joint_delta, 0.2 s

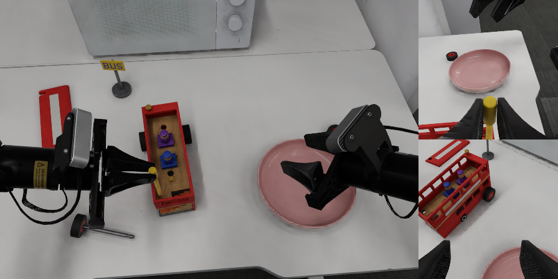R joints -20 59 -32 65 57 -95, 256 -217 228, 57 60 -56, 70 -72 -6, 61. L joints -21 91 -43 92 -60 -45, 242 24 226, 7 -93 -35, -99 -4 -10, 11. Camera 0 -54 693, 53 -4 -85, -7 -100 0

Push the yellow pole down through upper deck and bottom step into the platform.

R500500500500500500499 L504518507485495534494
